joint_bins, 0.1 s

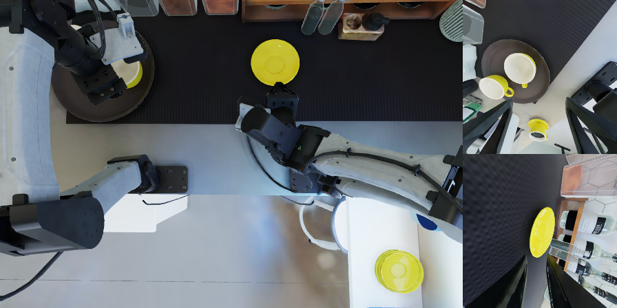R joints 62 64 15 -6 48 -45, 212 -98 342, 83 -1 -55, 55 2 83, 30. L joints 6 72 72 -84 -3 67, 208 261 474, 10 6 -99, -87 -49 -12, 80. Camera -4 -5 997, 10 3 -99, 0 -100 -3

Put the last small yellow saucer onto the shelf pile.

127 130 127 132 127 127 79 128 128 128 128 128 128 208
